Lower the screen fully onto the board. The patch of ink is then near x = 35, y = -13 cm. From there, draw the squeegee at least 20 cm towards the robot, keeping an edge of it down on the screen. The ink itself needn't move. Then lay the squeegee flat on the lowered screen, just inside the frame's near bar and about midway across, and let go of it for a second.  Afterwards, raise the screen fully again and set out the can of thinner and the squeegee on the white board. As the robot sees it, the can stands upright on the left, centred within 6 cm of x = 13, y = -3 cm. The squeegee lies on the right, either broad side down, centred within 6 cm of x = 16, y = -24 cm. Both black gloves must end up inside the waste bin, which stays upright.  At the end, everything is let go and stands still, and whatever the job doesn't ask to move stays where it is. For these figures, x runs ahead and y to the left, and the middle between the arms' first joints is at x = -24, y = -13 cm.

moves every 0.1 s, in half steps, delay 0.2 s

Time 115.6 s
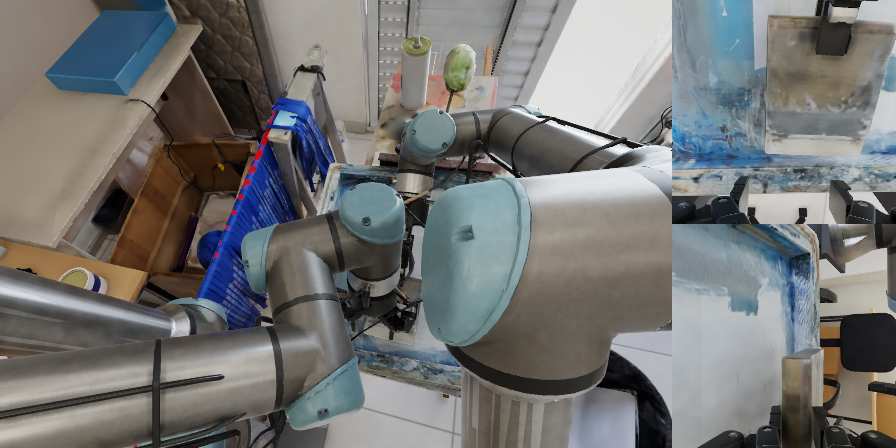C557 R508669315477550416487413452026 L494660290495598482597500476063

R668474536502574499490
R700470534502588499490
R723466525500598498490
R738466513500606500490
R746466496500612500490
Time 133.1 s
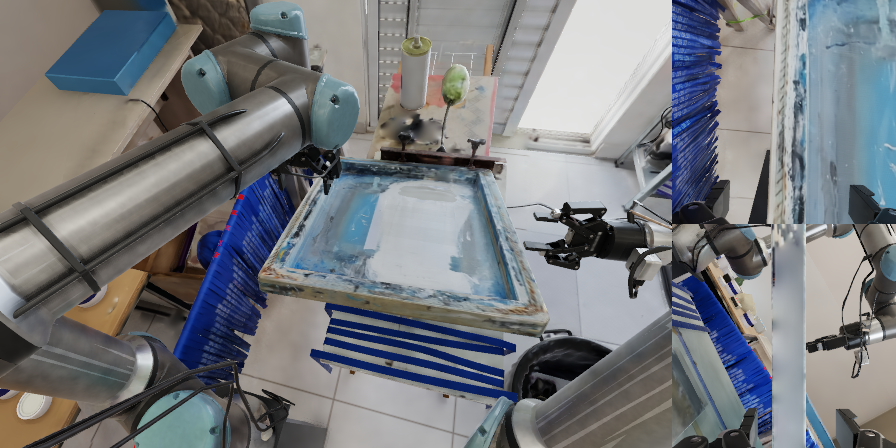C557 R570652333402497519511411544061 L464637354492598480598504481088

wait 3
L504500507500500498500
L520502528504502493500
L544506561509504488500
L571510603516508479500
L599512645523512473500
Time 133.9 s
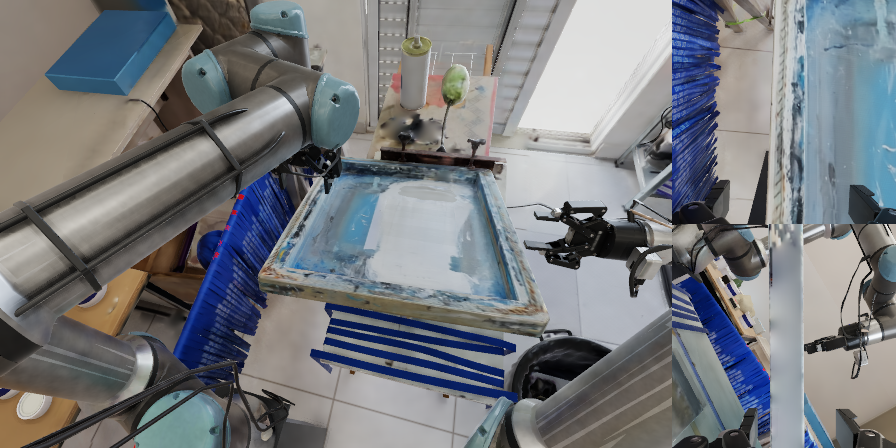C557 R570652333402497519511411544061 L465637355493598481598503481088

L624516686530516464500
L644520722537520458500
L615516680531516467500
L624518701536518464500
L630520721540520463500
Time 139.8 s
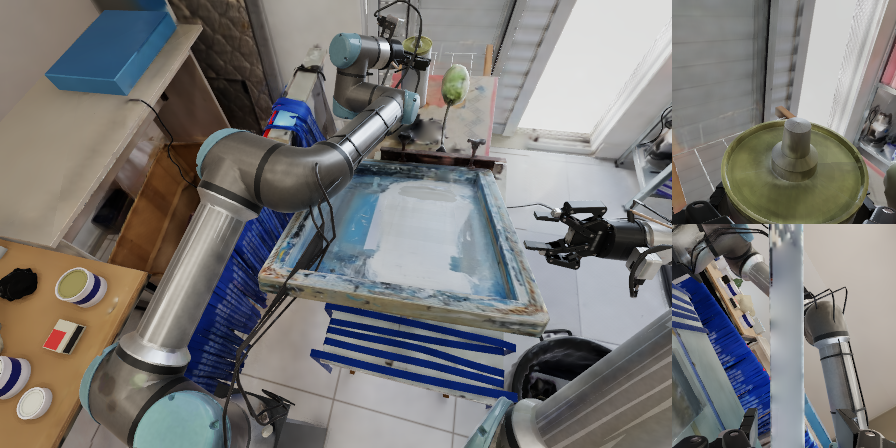C557 R570652333402497519511411544061 L538655487566550556565500424084

L499490498
L497478497
L497466497
L495454497
L495442497
L495436497
L494448499
L496460499
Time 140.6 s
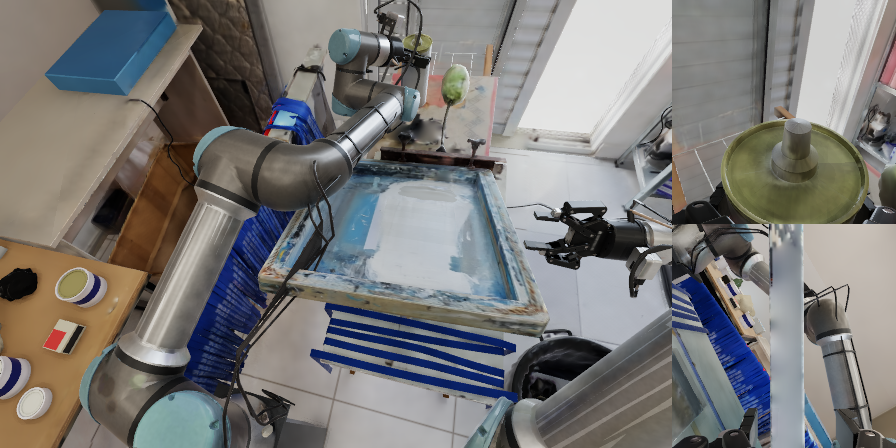C557 R570652333402497519511411544061 L538653486566551555565499424084

L496470501
L496476501
L498480501
L498482501
L497484503
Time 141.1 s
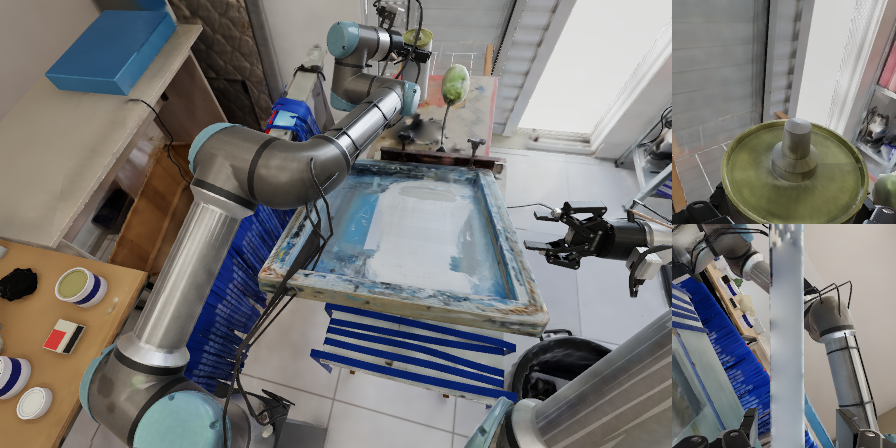C557 R570652333402497519511411544061 L538649485566551555565499424084

L497488503
L498492501
L500494502
hold
hold
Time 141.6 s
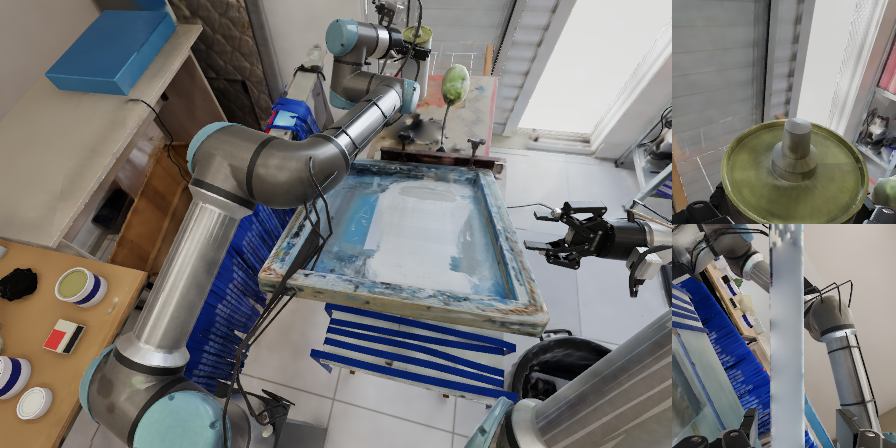C557 R570652333402497519511411544061 L537647486566551556565499424084

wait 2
L500504500
L500506498
L500506498
L500506498
L500506500
L500504500
hold
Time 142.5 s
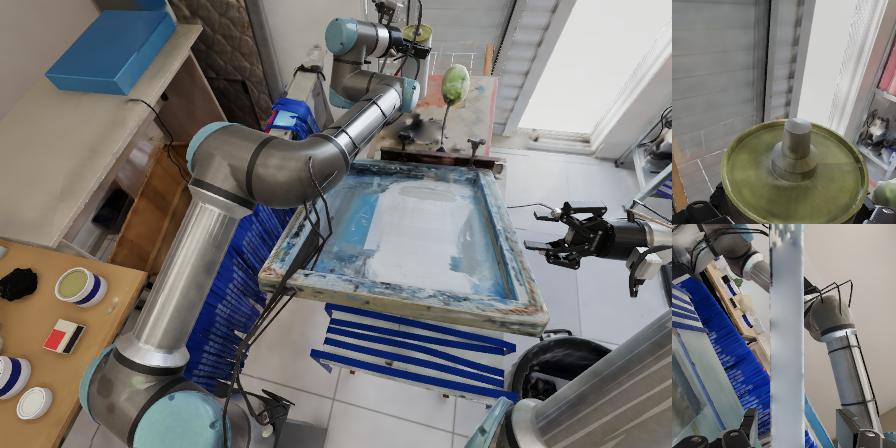C557 R570652333402497519511411544061 L537646486566550556565500424084

hold
L488498497500502502490
L460484486499508506490
L416464466498516510490
L363432438497528514490
L315404401496538516490
L274384356495546513490
L315404375496536509490
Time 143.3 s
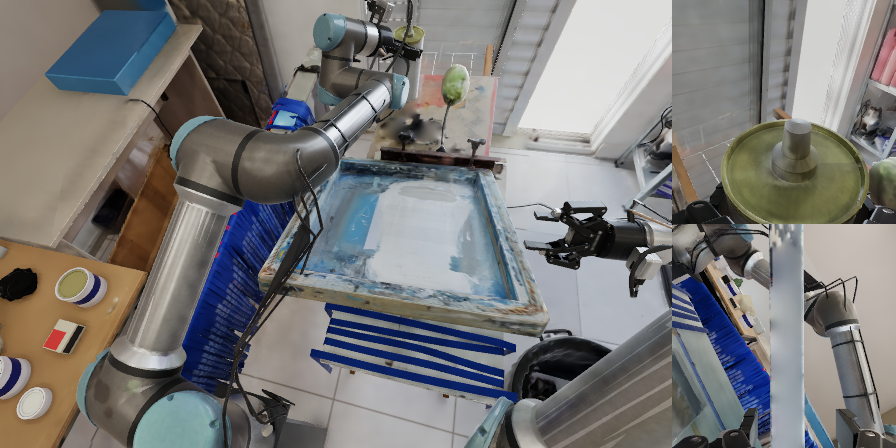C557 R570652333402497519511411544061 L529644482567554551560501420084

L301394340497540505490
L356420377498528501490
L337410339499532498490
L325400305500534492490
L358418334500528492490
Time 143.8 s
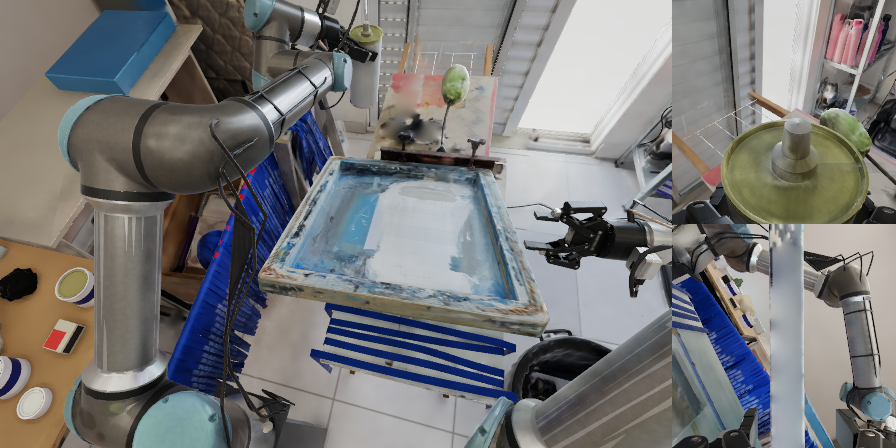C557 R570652333402497519511411544061 L500630463573558535543502410084

L354412312501528488490
L367416307502526484490
L378422312502524484490
L404434343504518484490
L435454391503512488490
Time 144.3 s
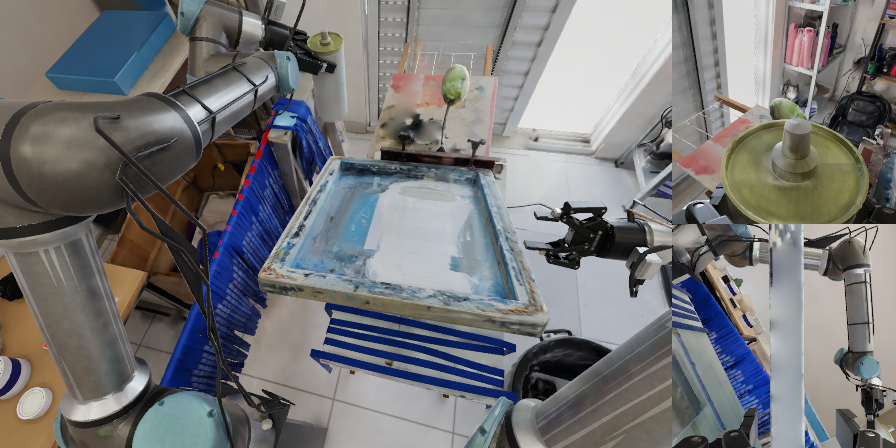C557 R570652333402497519511411544061 L478618436580555523528500404084

L463470435502508492490
L480482466
L490490483
L496492491
L497494495
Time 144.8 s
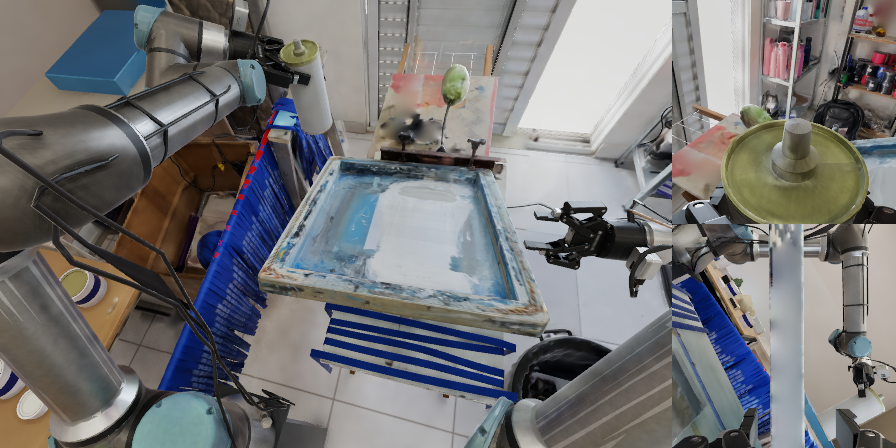C557 R570652333402497519511411544061 L468612421585550519522500402084

L499494498
L499496498
hold
hold
hold
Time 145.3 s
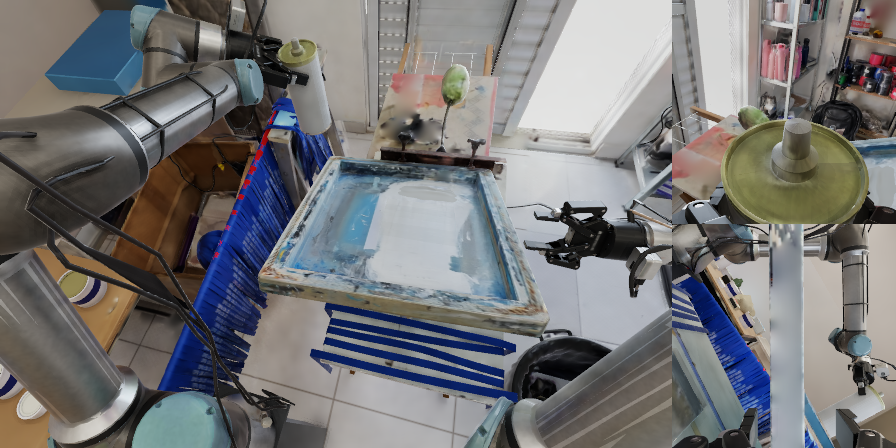C557 R570652333402497519511411544061 L468611420585550518521500402084

hold
L496506493
L479516468500500502490
L454534429501504504490
L427554380500506506490
L405574329500508506490
L392592283499510504490
L416576320500510502490
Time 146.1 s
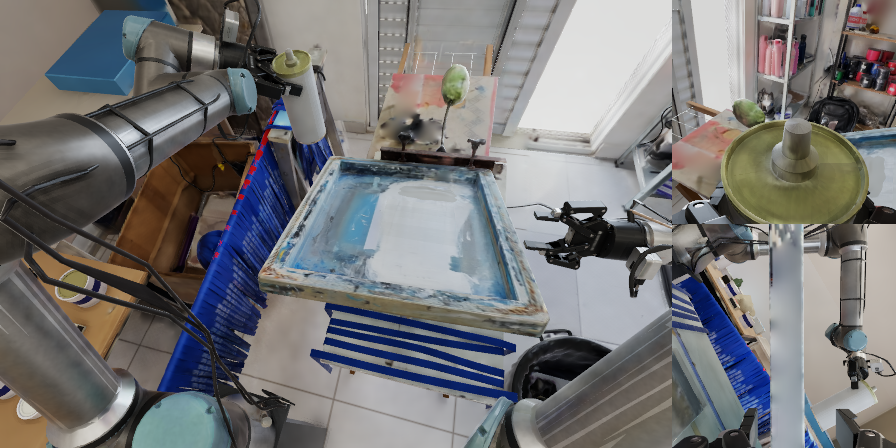C557 R570652333402497519511411544061 L463614412584551517520500402084

L416584293500510502490
L422592270500510500490
L440574314500508500490
L444582290499508498490
L452586282499508496490
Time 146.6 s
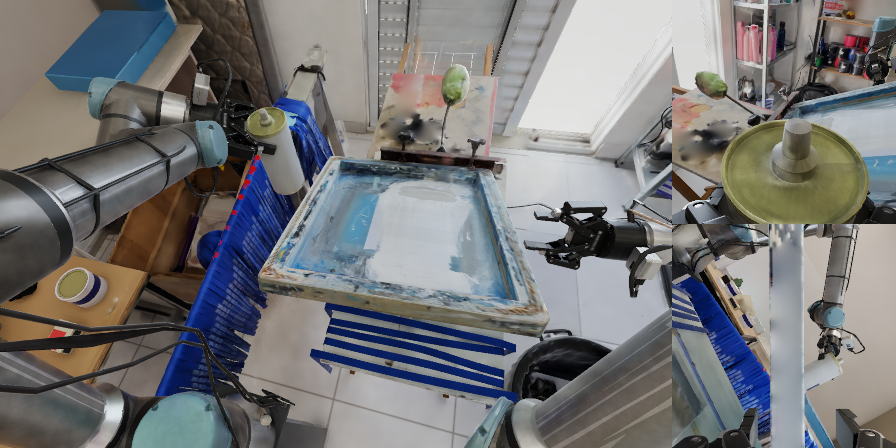C557 R570652333402497519511411544061 L449627382584552513515500401084

L460588275499508496490
L469582290501508494490
L480566334501506496490
L489544388
L494526434
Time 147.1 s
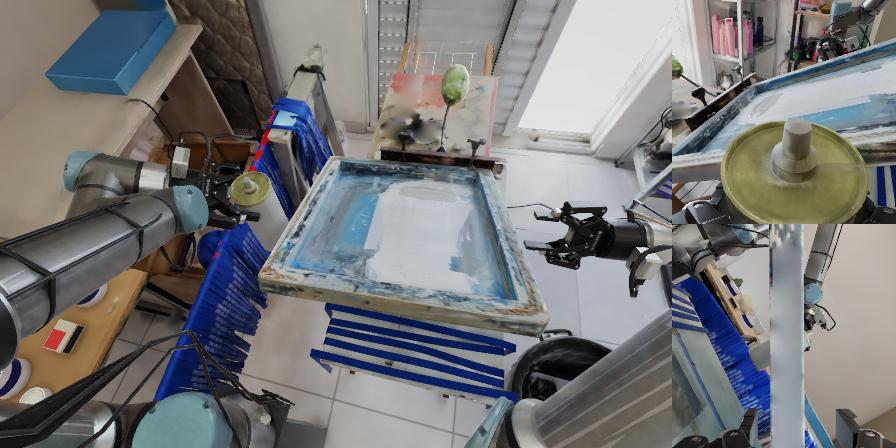C557 R570652333402497519511411544061 L442639350586551509511500401084

L498514467
L498506483
L500504494
hold
hold
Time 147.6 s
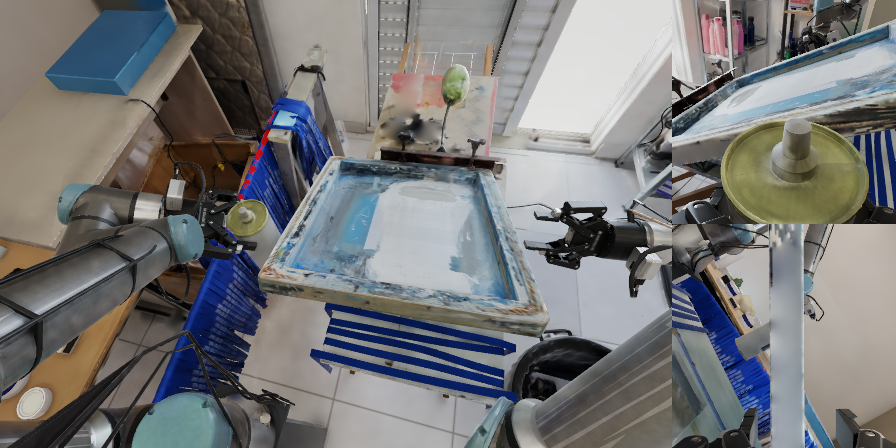C557 R570652333402497519511411544061 L441643339586550508510500400084

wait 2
R487502501
R476502504502500500500
R466504506
R457502506
R453502507
R451502506502500499500
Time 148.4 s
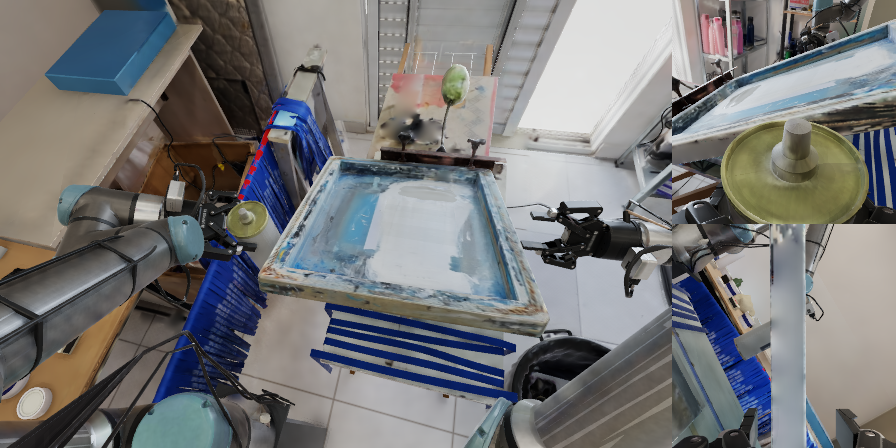C557 R568652334402497519511411544061 L441644339586550508510500400084

R451502506
R451504506
R451504506502500499500
R464502505502500499460
R474502504502500499460
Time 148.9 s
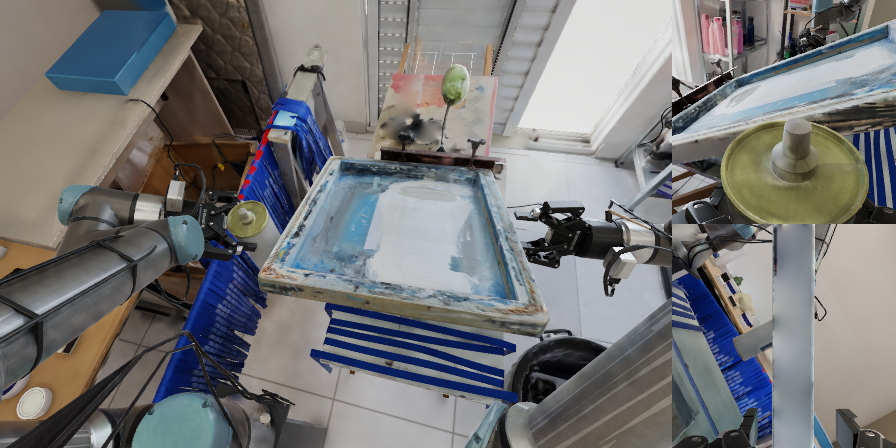C557 R561652335402497519511411543061 L441644339586550508510500400084

R485500502502500500460
R492500500
R496500499500500500460
R496500499500500500463
R498500500500500500468
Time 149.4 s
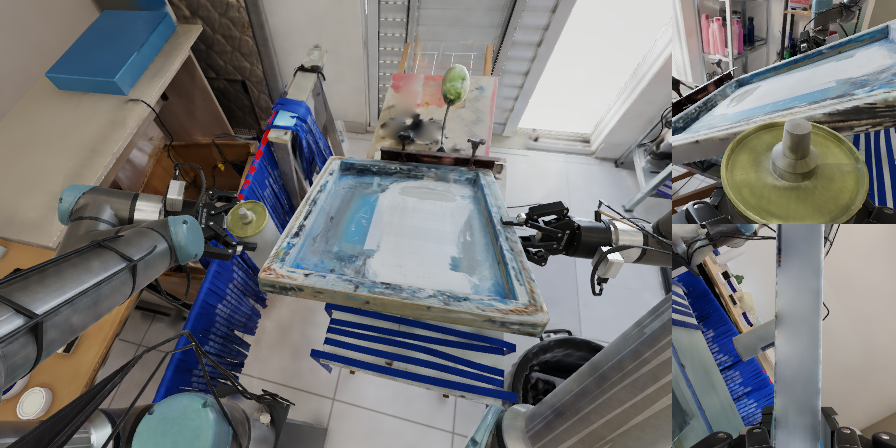C557 R557653335402497519511410542035 L441643339586550508510500400084

R498500500500500500468
R500500500500500500468
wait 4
R501488504496500501490
R501478511491500502490
R504468517486500505490
R505462522483500504490
R505462520484500504490
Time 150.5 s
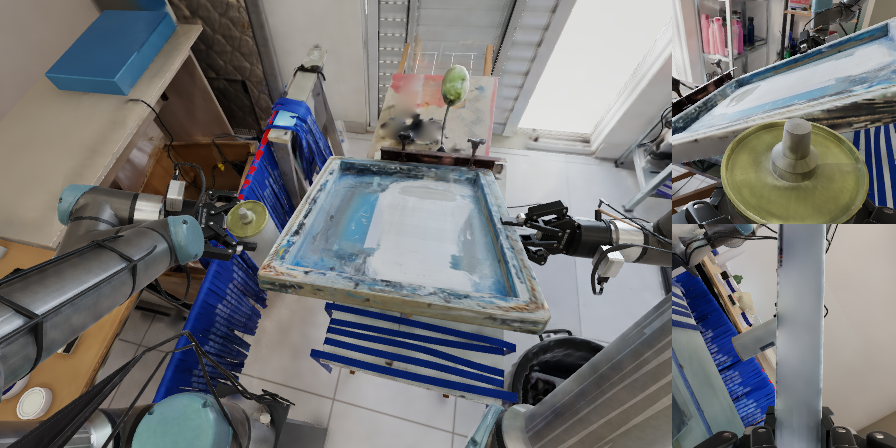C557 R557652336402497519511411544032 L441643339586550508510500400084

R505462522483500504490
R506462524483500504490
R506460526482500506490
R508460527480500505490
R506464524483500504490
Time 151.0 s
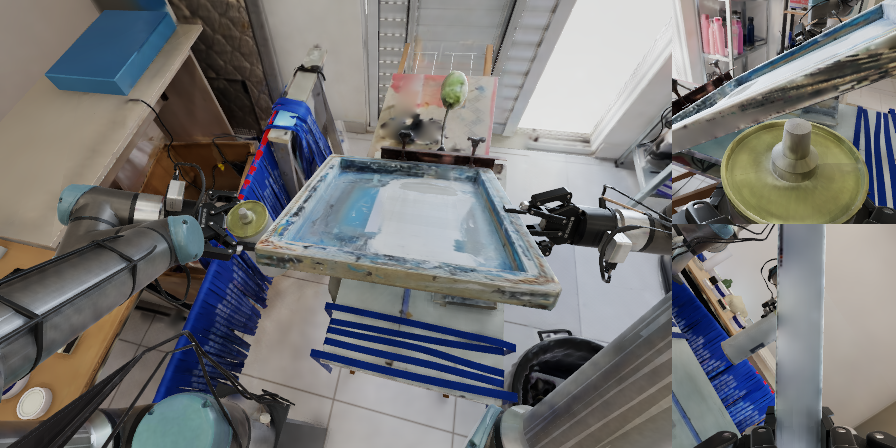C557 R558646339402496519513415551032 L441643339586550508510500400084

R506464526483500504490
R507464529483500504490
R507462529483500504490
R509462531480500505490
R507466529483500504490
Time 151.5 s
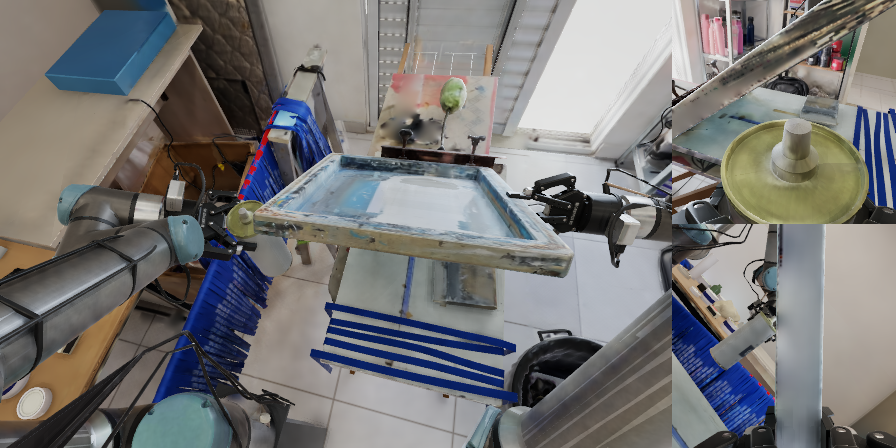C557 R559641343402496520515421559032 L441643339586550508510500400084

R507468529483500504490
R508470527484498504490
R507474522486498505490
R505478520489498503490
R503486513491498504529 L512500495
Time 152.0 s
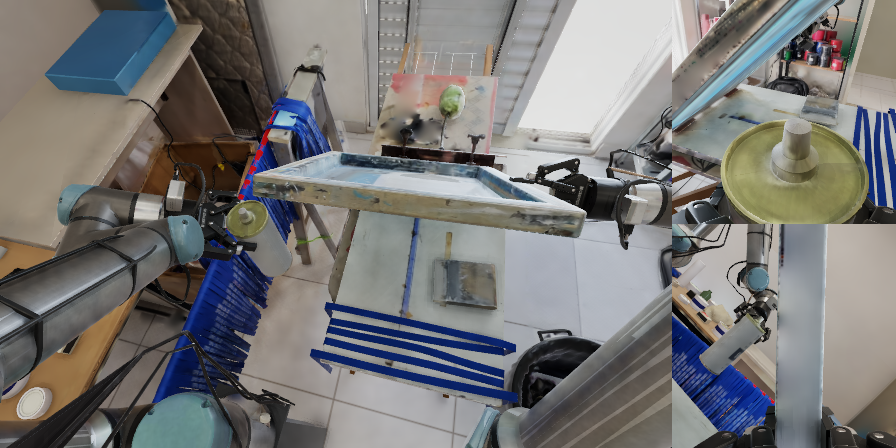C557 R560636347402496521517426566032 L441643339586550508510500400084

R502490507493500502529 L523500491
R501494502496500501529 L534500488
R501496502498500501529 L540498488
R501498502498500500528 L545498487
R501498502500500500513 L547498485
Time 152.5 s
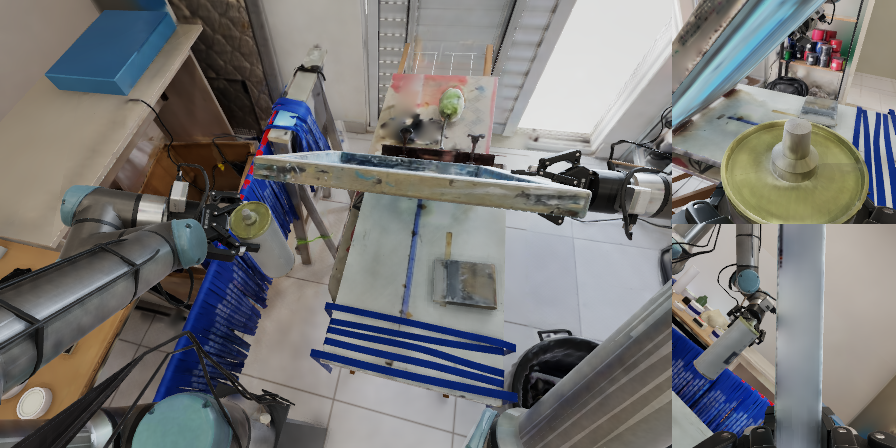C557 R560634349402495520518430569041 L443644338586550508510500400084

L543498486
R504500499 L543500486
R507500498 L545502487
R511502497 L545502487
R513502497 L547502485
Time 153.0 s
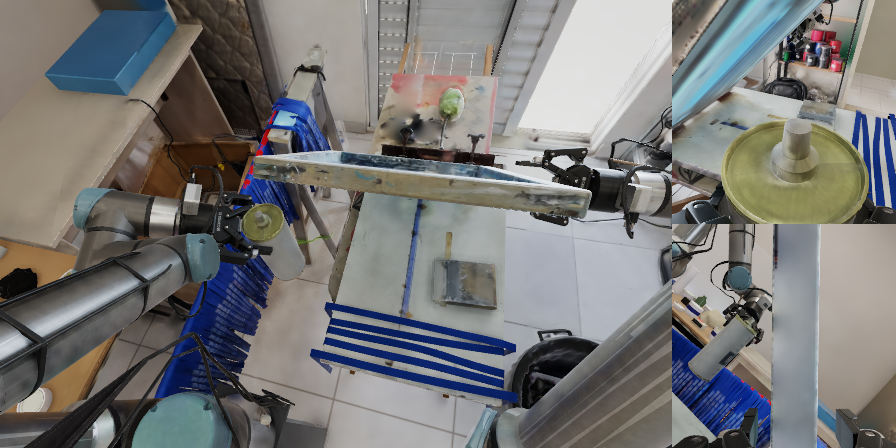C557 R561633349402495520518430569061 L450644336586550508510500400084

R516502496 L547502485
R515504498 L542502488
R516504496 L542504488
R516504496 L542504488
R517504496 L545506487
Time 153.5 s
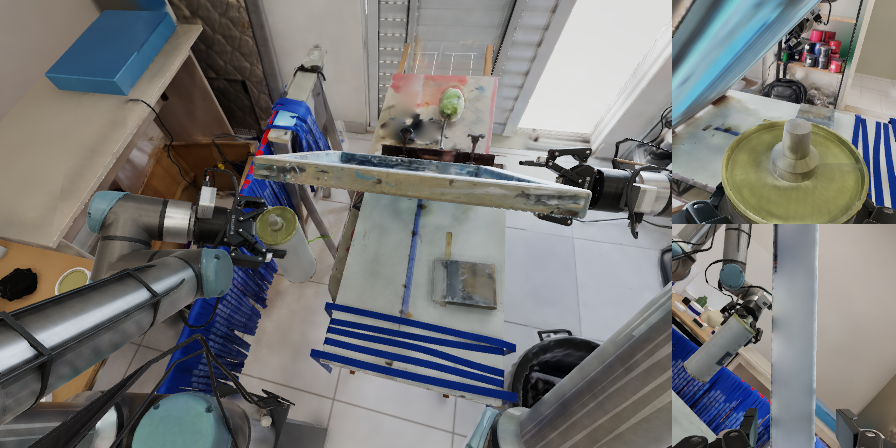C557 R562633349402495520518430569062 L456644334586550508510500400084

R517504496 L545504485
R517504496 L547504485
R516504496 L543504486
R516504496 L542504488
R516504496 L542504488
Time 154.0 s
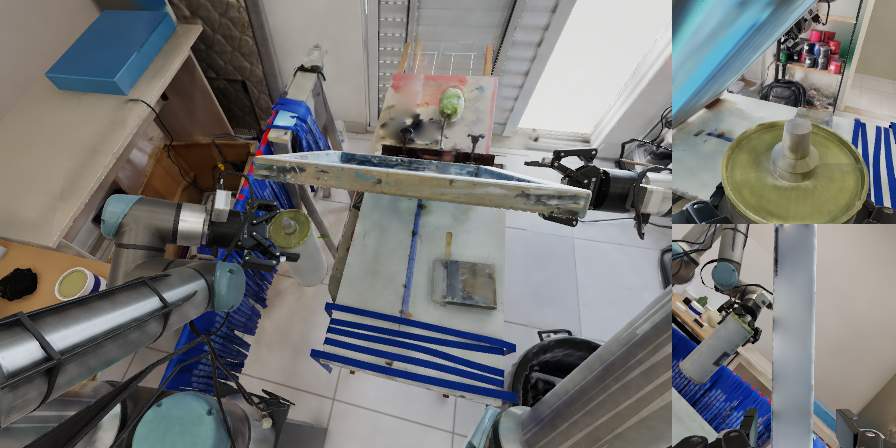C557 R565633349402495520518430569062 L463644332586550508510500400084

R517504496 L545504487
R517504496 L545506487
R517504496 L547506485
R516504496 L542504488
R516504496 L542504488
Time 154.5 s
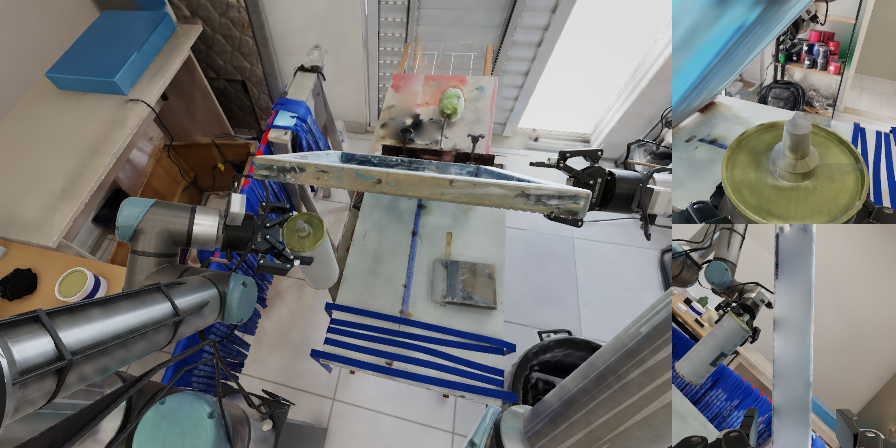C557 R567633348402495520518430569062 L470645330586550508510500400084

R516504496 L542504488
R516502496 L545504487
R517502496 L545504487
R517504496 L547504485
R516504496 L543504486
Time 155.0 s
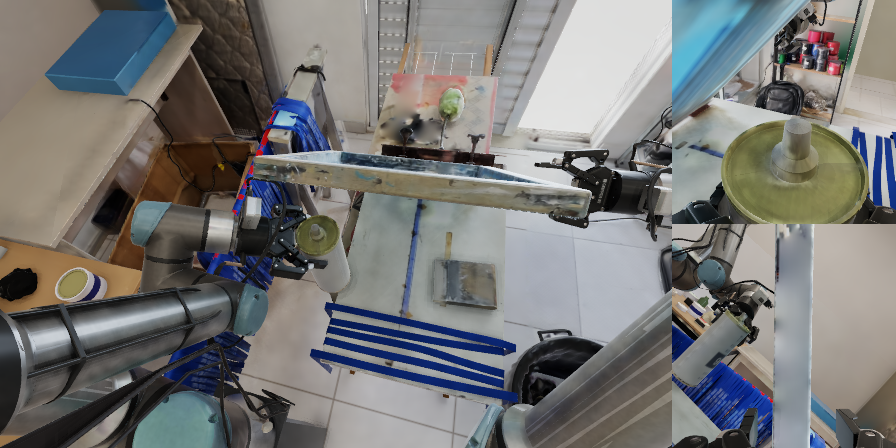C557 R569633348402495520518430569062 L476645328586550508509500400084

R516504496 L543504486
R516504496 L542506488
R517504496 L545506487
R517504496 L545506487
R517504496 L547506487
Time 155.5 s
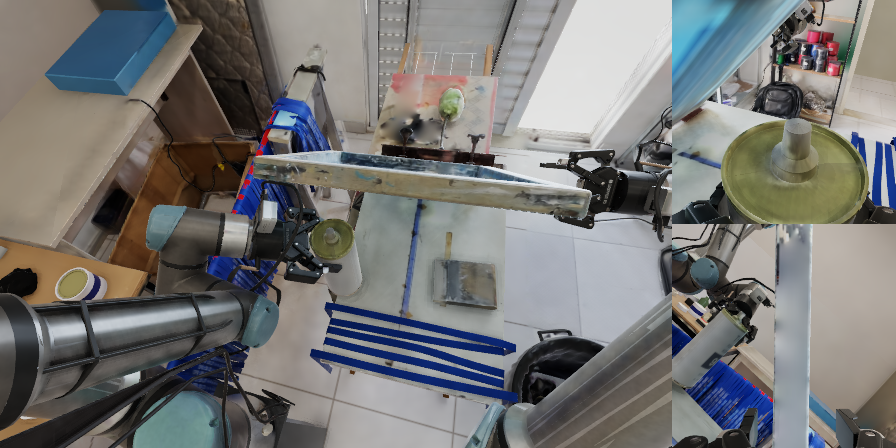C557 R571633347402495520518430569062 L483646326586550508509500400084

R516504496 L542506488
R520504495 L542508488
R526504494 L542510488
R526504494 L535510490
R531504493 L535514490
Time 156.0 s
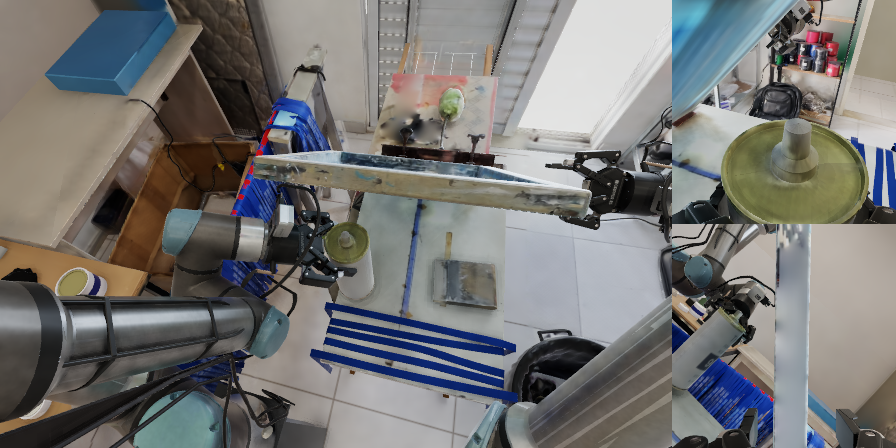C557 R573634347402495520518430569062 L489647324586550508509500400084

R533504494 L537518491
R529504493 L533516492
R522504495 L524516494
R513504497 L516514496
R509504498 L507510498500500500514
